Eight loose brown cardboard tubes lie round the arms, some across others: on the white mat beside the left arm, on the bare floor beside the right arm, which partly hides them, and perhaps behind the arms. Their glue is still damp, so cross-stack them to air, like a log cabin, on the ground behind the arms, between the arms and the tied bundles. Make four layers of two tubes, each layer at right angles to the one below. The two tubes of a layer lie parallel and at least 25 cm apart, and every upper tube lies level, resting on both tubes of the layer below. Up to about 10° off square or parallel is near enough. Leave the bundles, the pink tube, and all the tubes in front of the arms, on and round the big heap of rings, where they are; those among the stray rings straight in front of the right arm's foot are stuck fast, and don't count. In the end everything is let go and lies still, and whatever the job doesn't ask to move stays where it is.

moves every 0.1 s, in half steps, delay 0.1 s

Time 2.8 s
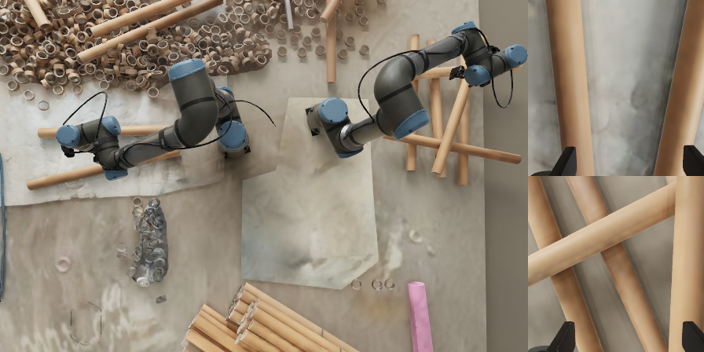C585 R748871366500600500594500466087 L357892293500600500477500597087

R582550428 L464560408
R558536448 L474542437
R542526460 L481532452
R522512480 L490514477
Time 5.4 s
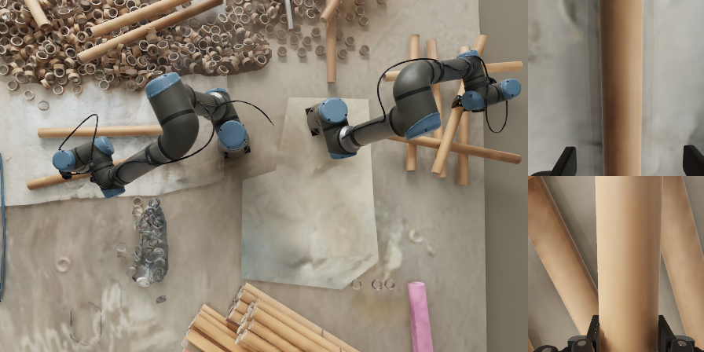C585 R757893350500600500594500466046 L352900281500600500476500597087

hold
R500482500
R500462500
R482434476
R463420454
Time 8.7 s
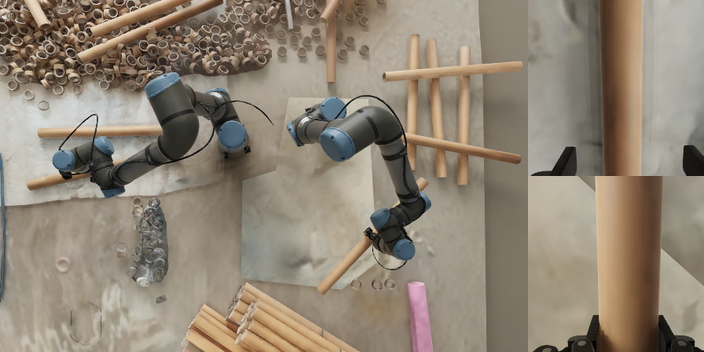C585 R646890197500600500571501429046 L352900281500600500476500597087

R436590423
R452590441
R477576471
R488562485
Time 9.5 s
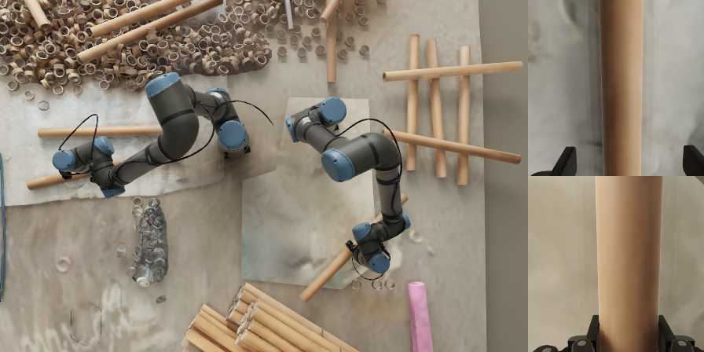C585 R636910185500600501570501429046 L352900281500600500476500597087

R498504500 L502514498
R498510500 L504528496
R498518500 L506554497
R498522500 L508568497
R498520500 L506568499
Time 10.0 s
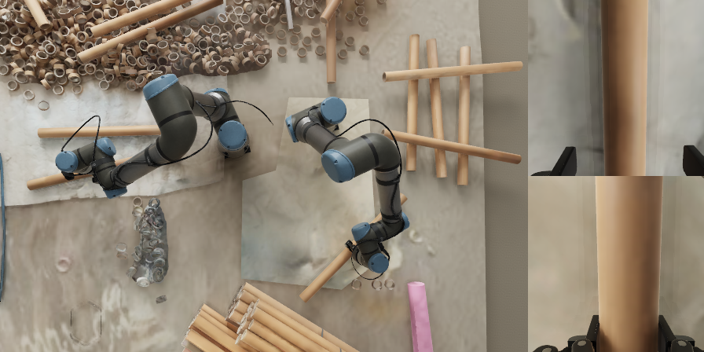C585 R636912185500600501570501429046 L353908280500600500476500597087

R500518500 L504556498
R500512500500500500528 L502540500
R500508500500500500528 L502532500
R500504500500500500528 L502518500500500500460
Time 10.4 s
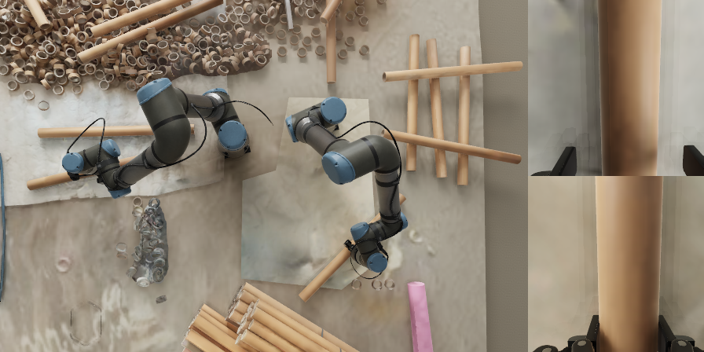C585 R636914185500600500570500429053 L353916280500600500476500597087

R500502502500500500520 L502512500500500500460
R500502502500500500508 L502504500500500500460
L502504500500500500460
L502502500500500500460
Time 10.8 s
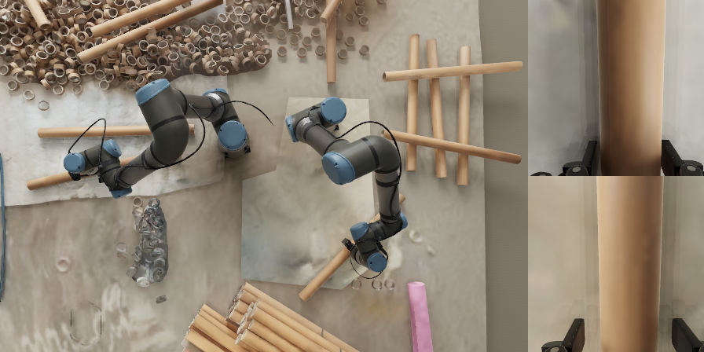C585 R636915185500600501570500429074 L353917279500600500476500597047

L502502502500500500460
L504498502500500500460
L504498502500500500460
hold
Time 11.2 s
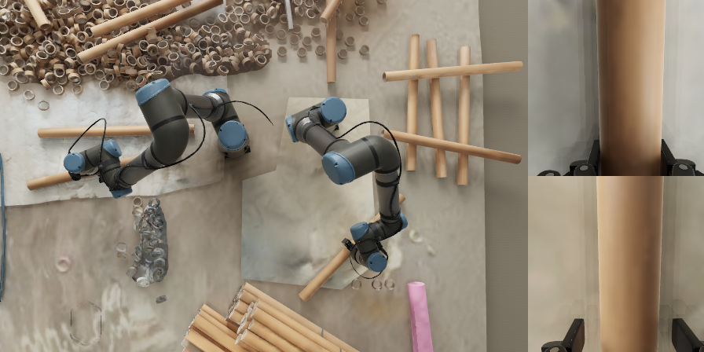C585 R636915185500600501570501429074 L353917280500600500476500597046

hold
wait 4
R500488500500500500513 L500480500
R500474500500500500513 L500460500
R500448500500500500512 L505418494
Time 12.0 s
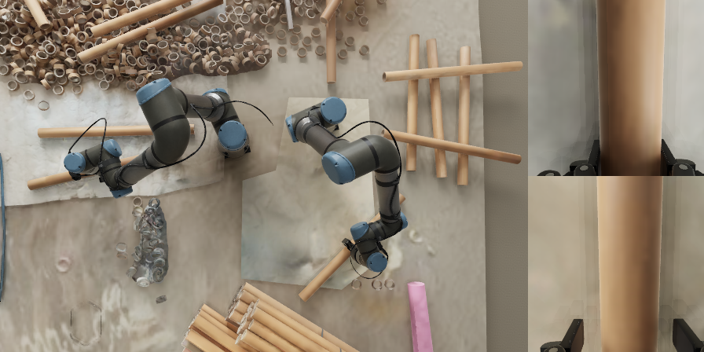C585 R636912185500600501570501429087 L354913280500600500476500597046

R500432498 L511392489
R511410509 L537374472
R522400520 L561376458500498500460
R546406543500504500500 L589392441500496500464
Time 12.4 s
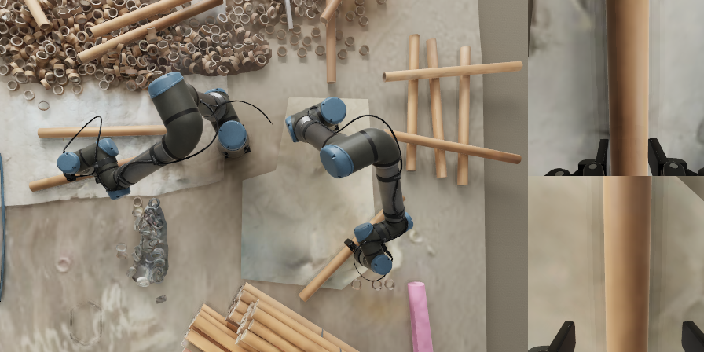C585 R637898187500600501570501429087 L360894276500600500475500597029

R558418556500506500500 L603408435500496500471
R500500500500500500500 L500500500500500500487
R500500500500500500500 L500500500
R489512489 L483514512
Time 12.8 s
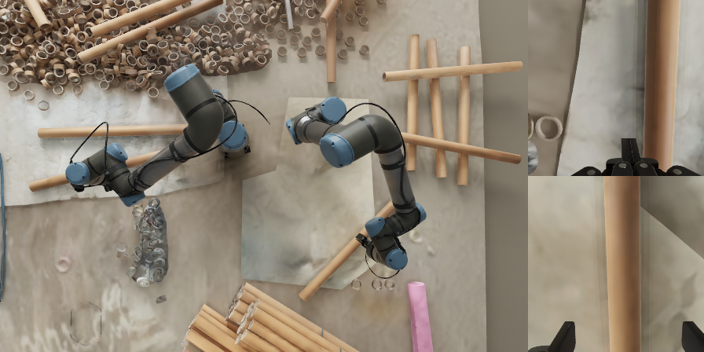C585 R641892190500600500569500428087 L367886272500600500475500597000

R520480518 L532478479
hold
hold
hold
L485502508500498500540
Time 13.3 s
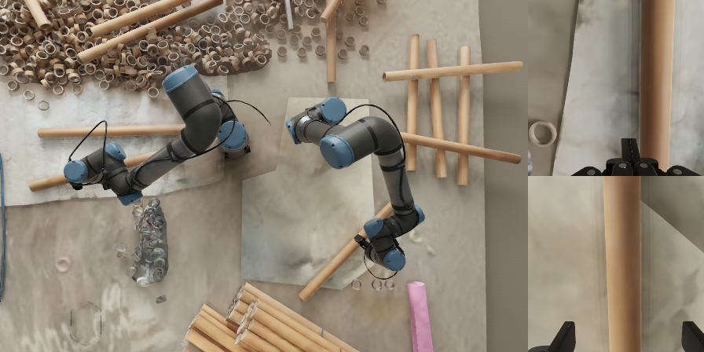C585 R643890191500600500569500427087 L369885270500600500475500597000

L472502515500498500540
L442512534500500500540
L425522546500502500540
L425546546500504500540
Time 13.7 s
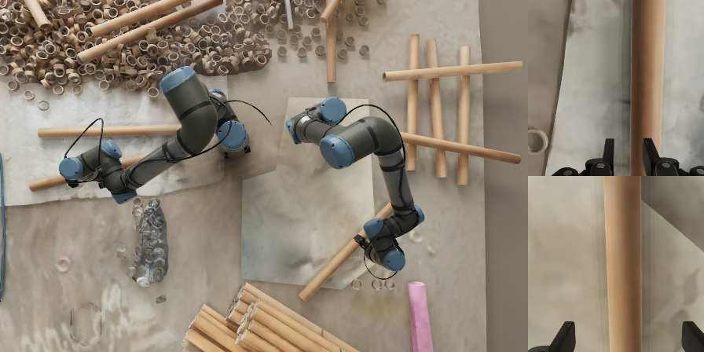C585 R642891191500600500569500427087 L361887276500600500474500597039

L440562534500502500540
L468560517500502500535
L483546508500500500523
L496522502500500500510
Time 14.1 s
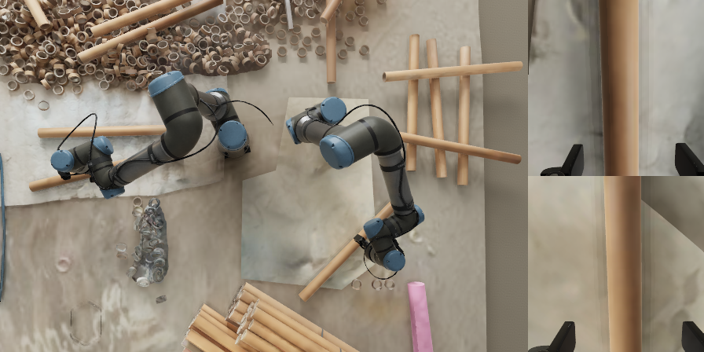C585 R642891191500600500569500427087 L353896280500600500476500597087

L500512502
hold
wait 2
L500518498
L503534494
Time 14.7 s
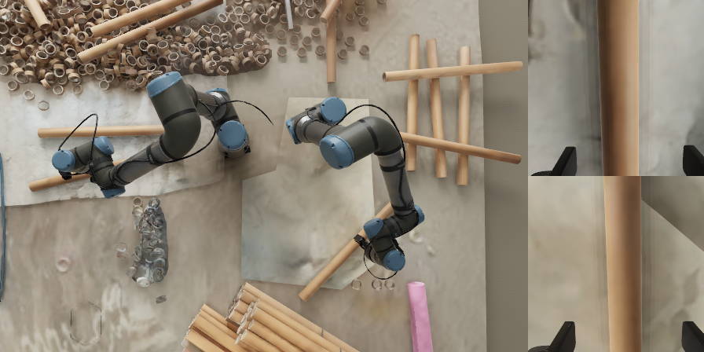C585 R642891191500600500569500427087 L353899280500600500475500597087

L503562492
L503576492500498500500
L501576494
L500562496
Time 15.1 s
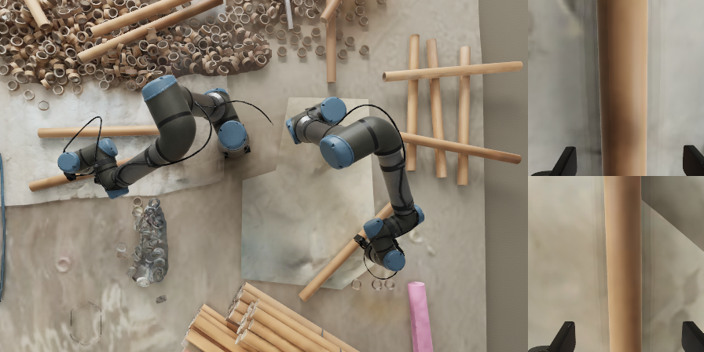C585 R642891191500600500569500427087 L353910279500600500475500597087

L500544498
L502536498
L500520498500500500460
L500512498500500500460
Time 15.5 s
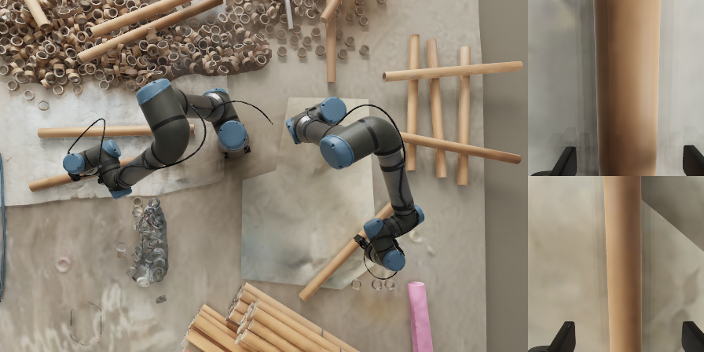C585 R642891191500600500569500427087 L353917279500600500475500597087

L500504500500500500460
L500504500500500500460
L500502500500500500460
L500502500500500500460
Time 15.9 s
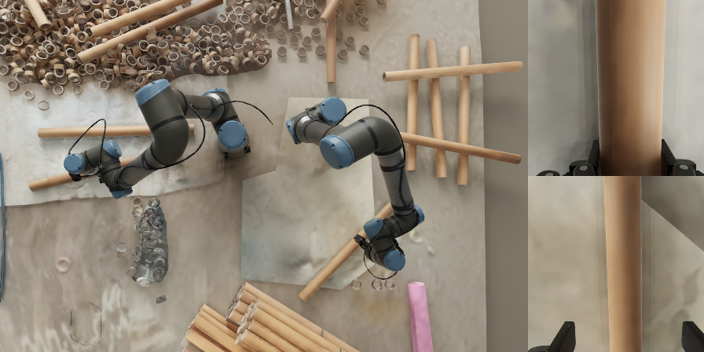C585 R642891191500600500569500427087 L353917279500600500475500597047

L500502500500500500460
L500502500500500500460
R507496507 L500480500
R513492513 L500460500
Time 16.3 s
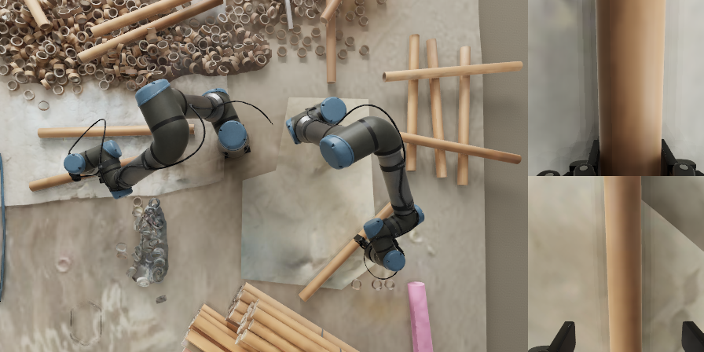C585 R642891191500600501569501427087 L354917279500600500475500597047

R527486527 L507418495
R537480534 L509390489
R551474548500504500500 L537372472
R558470556500508500500 L561372460
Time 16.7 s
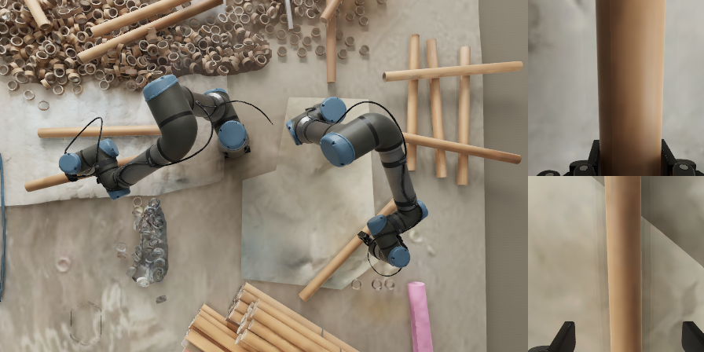C585 R648888197500600501568501427087 L356900278501600500475500597047

R569470566500510500500 L591390441500496502490
R573472570498512500500 L605406437
R577478572500514500500 L618430426500494502490
R577480574500516500500 L621438424500494500490
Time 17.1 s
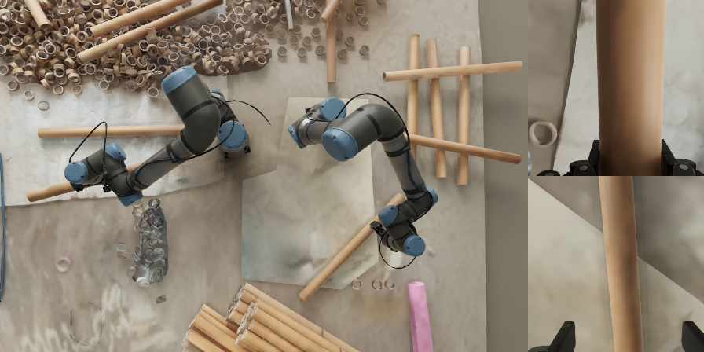C585 R662883211499600501562501421087 L377882265500600500472500596047

R579486575500518498500 L625454421500490500490
R579488575498520498500 L627460419500490500490
R579494575498522498500 L631472419500488500490
R579494573500522500500 L631478417500488500490
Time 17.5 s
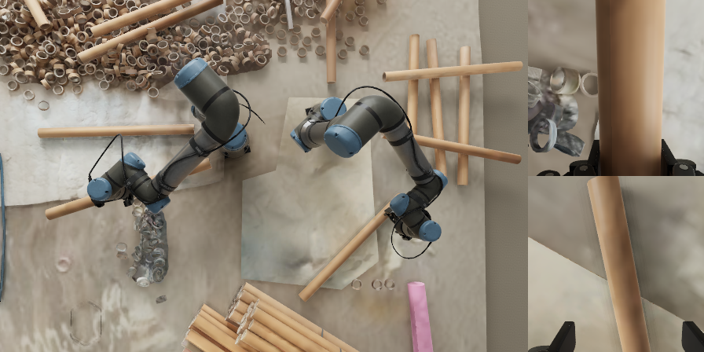C585 R674882222500600500553500415087 L397875252500600500467500594047

R579498575500522500500 L633484420500486500490
R579498575500524500500 L635488420500486500490
R578498577500524500500 L637492424500484500490
R579498575500526500500 L639496426500484500490
